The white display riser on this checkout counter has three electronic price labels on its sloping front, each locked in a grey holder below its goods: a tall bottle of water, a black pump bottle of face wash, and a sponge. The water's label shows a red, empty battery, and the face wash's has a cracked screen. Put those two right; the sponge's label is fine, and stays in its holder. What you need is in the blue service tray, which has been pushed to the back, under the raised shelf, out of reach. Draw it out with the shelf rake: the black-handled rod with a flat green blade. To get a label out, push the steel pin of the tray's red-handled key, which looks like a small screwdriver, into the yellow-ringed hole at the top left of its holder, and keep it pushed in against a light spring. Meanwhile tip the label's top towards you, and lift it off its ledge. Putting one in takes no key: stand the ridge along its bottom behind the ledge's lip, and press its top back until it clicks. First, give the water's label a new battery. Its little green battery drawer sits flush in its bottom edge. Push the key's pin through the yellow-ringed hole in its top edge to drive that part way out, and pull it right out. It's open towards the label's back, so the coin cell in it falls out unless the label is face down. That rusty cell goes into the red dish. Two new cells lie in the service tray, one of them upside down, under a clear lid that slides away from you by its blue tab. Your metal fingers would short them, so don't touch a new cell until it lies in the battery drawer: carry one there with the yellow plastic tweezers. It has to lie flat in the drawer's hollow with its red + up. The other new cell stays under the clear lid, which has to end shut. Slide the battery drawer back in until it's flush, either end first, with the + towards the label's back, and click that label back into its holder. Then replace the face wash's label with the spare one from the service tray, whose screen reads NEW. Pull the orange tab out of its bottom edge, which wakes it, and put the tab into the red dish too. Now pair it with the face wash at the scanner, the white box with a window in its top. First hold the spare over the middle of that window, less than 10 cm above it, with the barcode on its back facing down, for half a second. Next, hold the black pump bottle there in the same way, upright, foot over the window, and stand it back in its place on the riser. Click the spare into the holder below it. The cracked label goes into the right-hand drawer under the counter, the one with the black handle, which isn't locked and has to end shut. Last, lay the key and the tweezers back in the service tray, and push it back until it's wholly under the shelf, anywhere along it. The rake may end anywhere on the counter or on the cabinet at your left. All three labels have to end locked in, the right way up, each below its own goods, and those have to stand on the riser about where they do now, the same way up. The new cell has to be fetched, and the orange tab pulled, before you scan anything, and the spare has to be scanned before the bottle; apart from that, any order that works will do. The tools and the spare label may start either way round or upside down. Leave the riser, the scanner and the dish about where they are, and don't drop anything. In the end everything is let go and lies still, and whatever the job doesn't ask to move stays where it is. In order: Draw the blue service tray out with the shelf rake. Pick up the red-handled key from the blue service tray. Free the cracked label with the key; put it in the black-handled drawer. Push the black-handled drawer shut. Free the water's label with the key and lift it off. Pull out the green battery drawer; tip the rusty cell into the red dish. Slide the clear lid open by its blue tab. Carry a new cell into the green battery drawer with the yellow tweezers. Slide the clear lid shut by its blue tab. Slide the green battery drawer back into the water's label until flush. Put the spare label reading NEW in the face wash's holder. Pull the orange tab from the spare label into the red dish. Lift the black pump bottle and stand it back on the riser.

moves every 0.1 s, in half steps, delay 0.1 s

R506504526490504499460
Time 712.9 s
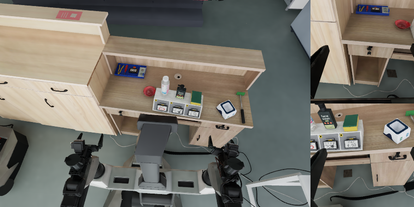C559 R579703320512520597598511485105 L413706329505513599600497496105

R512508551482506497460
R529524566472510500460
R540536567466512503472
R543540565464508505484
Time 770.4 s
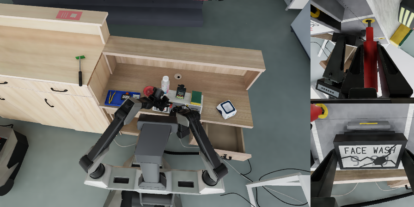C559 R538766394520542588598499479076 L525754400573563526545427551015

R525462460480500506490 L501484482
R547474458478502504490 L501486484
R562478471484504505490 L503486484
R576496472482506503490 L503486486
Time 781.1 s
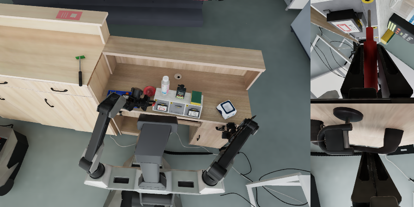C559 R631803366500577564600502498000 L496749401577556531532424557016

R510482521507498493500
R510482521507496493500
R510482521507496493500
R510482519508498495500
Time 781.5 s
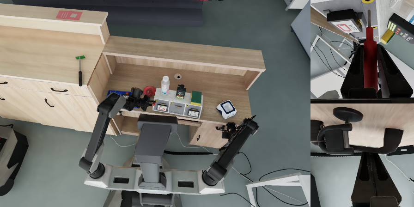C559 R631803367500577564600502498000 L496749401577556531532424557016

R509482517508498495500
R507484515508498495500
R507486513506498496500
R505492508
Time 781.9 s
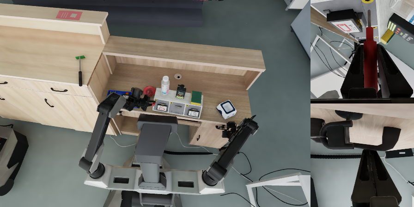C559 R632802368500575566600501499000 L496749401577556531532424557016

R502496504
R502496504
R503472484
R503450464
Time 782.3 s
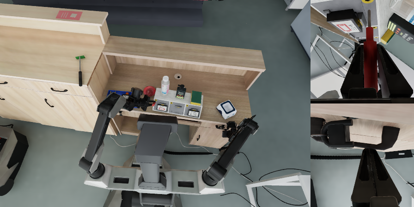C559 R631801368500575566600500500000 L496749401577556531532424557016

R480432447498508500540
R452444428484518503540
R421472442479516510540
R412486477481510510540
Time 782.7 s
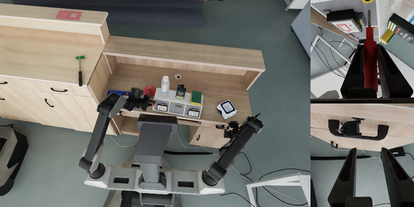C559 R626786362507574567600497493043 L496749401577556531532424557016

R409494493481506508540
R431506488483502507538
R433506489485502507521
R431508490482506505508
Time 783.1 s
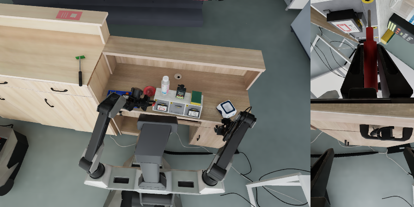C559 R615782365509577563599498489094 L496749401577556531532424557016

R413506495482502505500
R435510491484500505500
R437510489486500503500
R433510489486506503500
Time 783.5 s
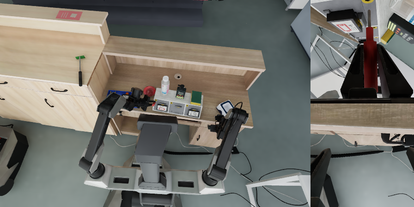C559 R604779369510578562599498487095 L496749401577556531532424557016

R415508493484502503500
R441512487486500501500
R443508487488500501500
R439508489488504499500
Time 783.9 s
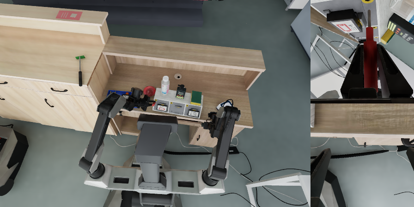C559 R593776373511578561599498485095 L496749401577556531532424557016

R421504494490500499500
R445510488490498499500
R447510486490498499500
R443510487492504499500
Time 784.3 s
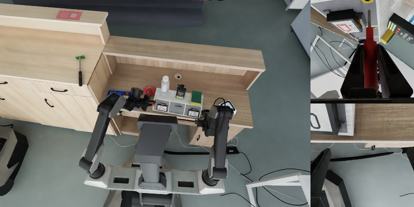C559 R582773376512577562599498484095 L496749401577556531532424557016

R425506492494500497500
R449512484492498497500
R451512486492498497500
R449510486494504497500
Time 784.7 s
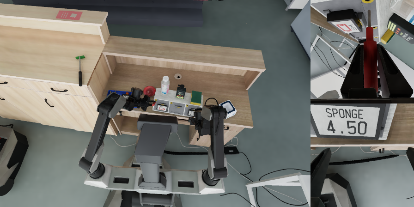C559 R570770379513575565598498483095 L496749401577556531532424557016

R429506492496500496500
R453512486492498497500
R455514486494498495500
R451512488496502494500
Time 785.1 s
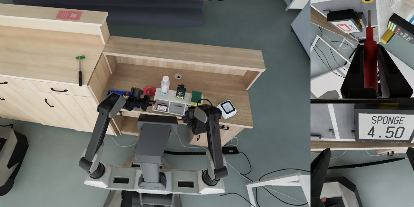C559 R559767382513572569598500482095 L496749401577556531532424557016

R431510492498500494500
R457514487494500495500
R457516487496498494500
R453516490497502492500
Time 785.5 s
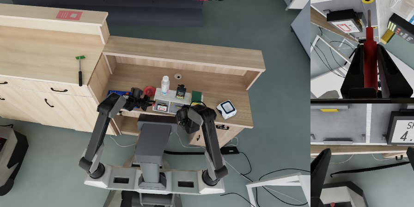C559 R547763385513568572598502481095 L496749401577556531532424557016

R435516493497500492500
R459524487493498493500
R463526489493498493500
R459526493495502490500
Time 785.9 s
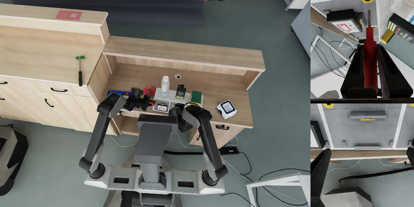C559 R536760387512564576598504481095 L496749401577556531532424557016

R442522499497500490500
R461528491495500490500
R463530493495500490500
R460530497495502488500
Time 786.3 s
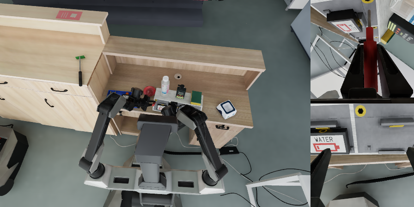C559 R525757391513560579598505480095 L496749401577556531532424557016

R452528502497500488500
R463532495495500488500
R477536492493502489500
R483538491493502489500
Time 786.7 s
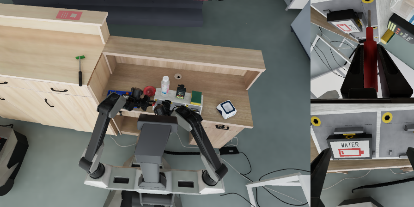C559 R515755394513556582598506480095 L496749401577556531532424557016

R485536491493500489500
R493538489493500487500
R499540488491502487500
R501540488491502487500
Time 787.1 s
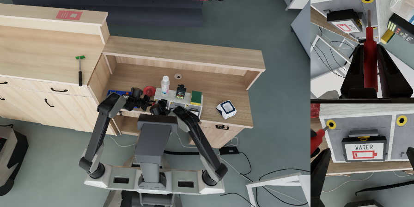C559 R510754396515554583598506479095 L496749401577556532532424557016

R501540488491500489500
R499540488493500491500
R497538488493500491500 L504500496
R497538488491498491500 L505498494
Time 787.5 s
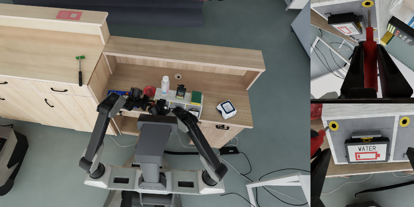C559 R508754396517553583597504477095 L495749402576556533531424557016

R499538486491498491500 L507498493
R503536484491498493500 L509498491
R503538484491498493500 L511498491
R503538484491498493500 L511498491
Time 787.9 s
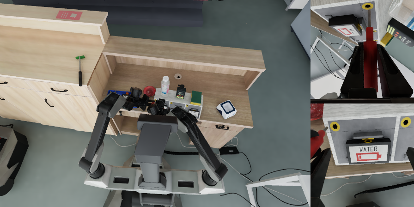C559 R508754397517553583597504477095 L494749403576556533531424558016

R503536484491498493500 L511498491
R503536484491496493500 L511498491
R503536484491496493500 L511498491
R503536484491498493500 L511498491
R503534486491498493500 L509496491
R503532488491498493500 L511494493
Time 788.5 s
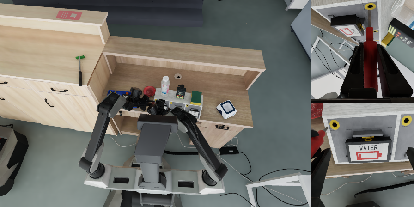C559 R508755396518553583597503477095 L494750402575557532532425558016

R503530488492498495500 L511492493
R505530488494498495500 L511492493
R505530488493498493500 L511492493
R506546498492496495500 L512492495
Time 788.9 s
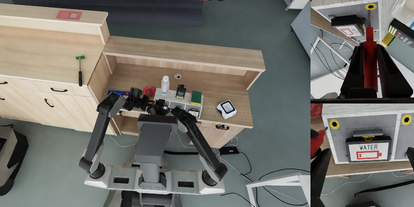C559 R508755396518553583597504477095 L494750402575557533532425558016

R506560505491496493500 L512492495
R508566505491496493500 L513490493
R513560507493500493500 L511494493
R520552504493502491500 L491502509500494500490
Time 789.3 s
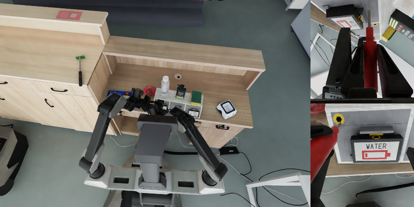C559 R505760398514554583598505481095 L498749399578555529533424557016

R525548506493504491500 L485502513500494500490
R526544502493504491500 L489502509
R524542502493502491500 L494502504
R524540502491502493500
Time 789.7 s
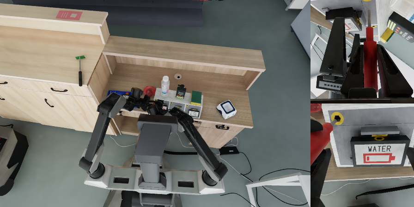C559 R505763401514553583598505481095 L496749401577555531531424557016

R526540504491504493500
R527538506493504491500
R526538504493504491460
R528536502493502493460
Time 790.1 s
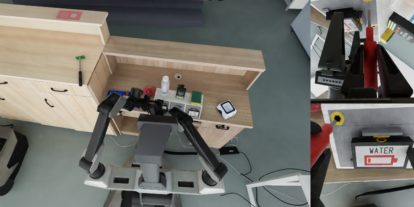C559 R506764401516553583598502480083 L496749401577555531531424557016

R522536502492502497460
R524538500492502497460
R526538498492502495460
R528538498491502493464
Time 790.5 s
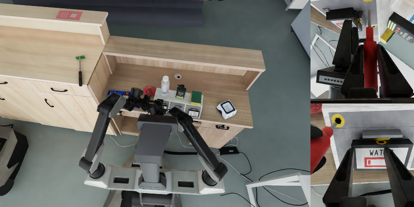C559 R505763402513553584598505481021 L496749401577555531531424557016

R532540495491504491479
R534538493491506491500
R530538494491504491500
R530538494491504491500
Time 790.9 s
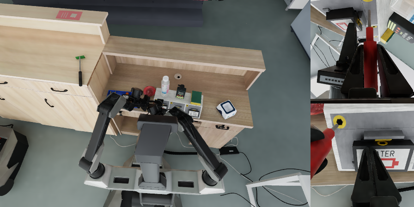C559 R505763402513553584598505481000 L496749401577555531531424557016

R530538494491504491500
R530538494491504491500
R528536494491504491500
R528536494491504491500
R530536494491504491500
R530536494491504491500
R528536494493504491500
R528536494493504493500
R528536494491504493500
R528536494491504491500
R528536494491504491500
R526528480491504491500
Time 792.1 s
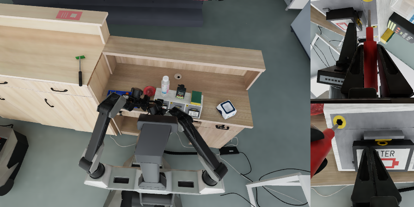C559 R505763402513553584598505481000 L496749401577555531531424557016

R523518468491504491500
R519512462491502491540
R507498465495500492540
R502492478498500496540
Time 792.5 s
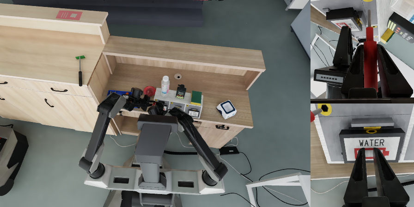C559 R508765398516555582598501479030 L496749401577555531531424557016

R501498486498500496540
R505504492498502496540
R507506493498502496536
R505506492498500496520
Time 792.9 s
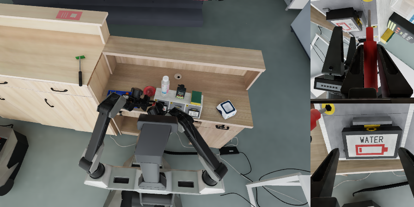C559 R507764397516555582598502479086 L496749401577555531531424557016

R505506492498500496507
R505506494
R504504498
hold
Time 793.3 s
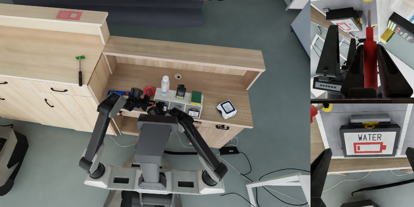C559 R508764396517555582598501479093 L496749401577555531531424557016

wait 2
R505508508498500498500
R505512516
R506512520
R509516515
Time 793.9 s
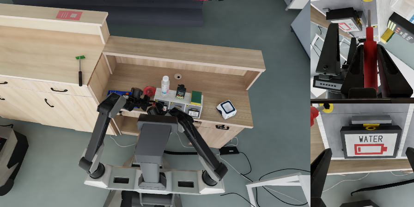C559 R508765398517555582598501479093 L496749401577555531531424557016

R507516513
R505514516
R505512518
R505514516
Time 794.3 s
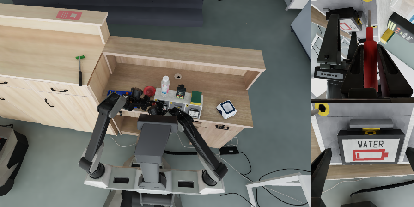C559 R509767400517556581598500479093 L496749401577555531531424557016

R505510510
R502508506500500498460
R502506504500500500460
R502504502500502500460
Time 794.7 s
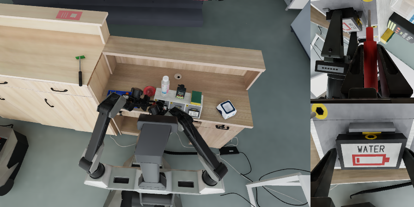C559 R509767401518555581598499479076 L496749401577555531531424557016

R500506502498500500460
R500504502498500500460
R500504502500500502460
R500506502
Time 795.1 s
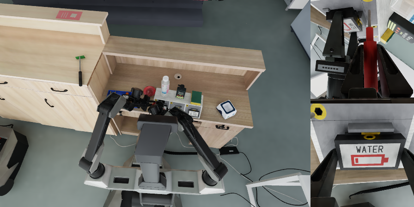C559 R509767401518556581598499479075 L496749401577555531531424557016

R500506502
R500506502
R500506502
R500506502
R500504502
R500506502
R500504502
R500506502 L498504504
R500506502 L499508508500498502490
R500504502 L499510510
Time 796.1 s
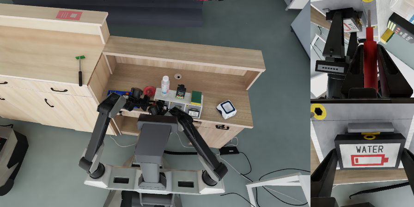C559 R509767401518555581598499479075 L496749402577556531531424558016

R500504502 L501510510
R500506502 L503508508
R500504502 L502504506
R500506502
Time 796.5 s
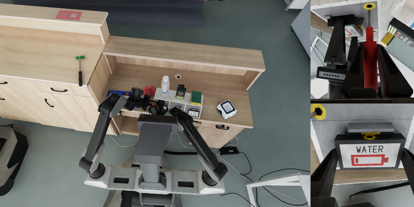C559 R509767401518555581598499479075 L496751403577556532531425558016

R500506502
R500504502
R500504502
R500506502
R500506502
R502504502
R500504502 L500502502
R500506502 L500504506
R500504502 L500506506
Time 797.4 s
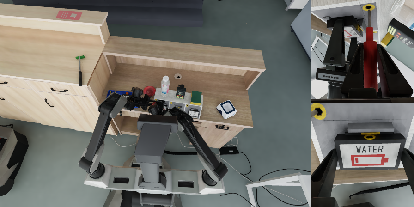C559 R509767401518555581598499479075 L496751404577556532531424558016

R500504502 L502506506
R500504502 L503506508
R500506502 L503508512
R500504502 L501508510
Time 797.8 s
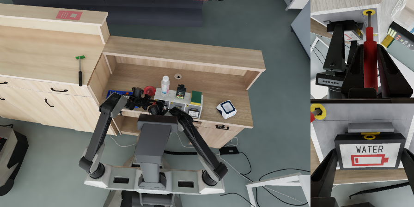C559 R509767401518555581598499479075 L497753405576556532531424558016

R500504502 L501508510
R500506502 L501510510
R500506502 L501508508
R500504502 L500504504
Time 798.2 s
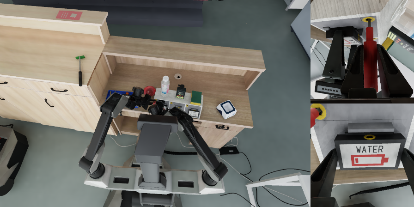C559 R509767401518555581598499479075 L497754407576556532531424558016

R500504502
R500504502
R500504502
R500504502
R500504502
R500506502
R500504502
R500504498508500497490
R500502494516500495490
